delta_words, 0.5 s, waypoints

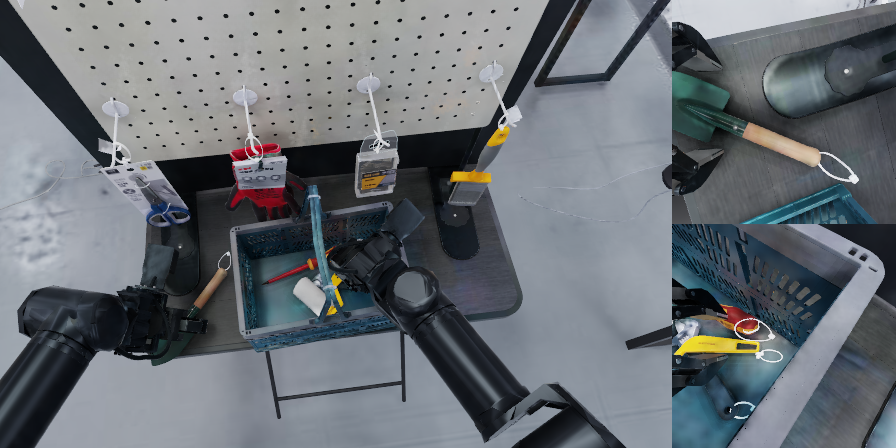R 21 869 318, -15 93 34, 71 34 -62, 39. L -301 908 210, 4 98 20, 99 -2 -13, 83. Camera 920, 0 91 42, 100 0 0

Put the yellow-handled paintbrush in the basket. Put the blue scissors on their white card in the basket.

R right 33 up 124 near 12 tipaway 15 ccw 5 tipright 4 open 1 L right 4 up 100 away 19 tipaway 14 ccw 4 open 1
